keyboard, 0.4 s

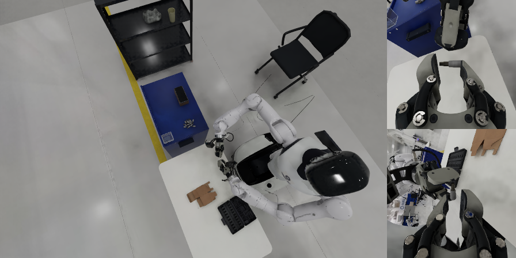R 210 1332 199, -1 27 -96, -46 85 25, 19. L 221 1340 159, -43 34 84, 87 40 29, 32. Camera 1531, 0 95 30, 100 0 0

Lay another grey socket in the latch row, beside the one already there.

R> a34 r7 w46 k2 e7 l10 x6 L> d8 f6 s50 k5 q3 l3 x11
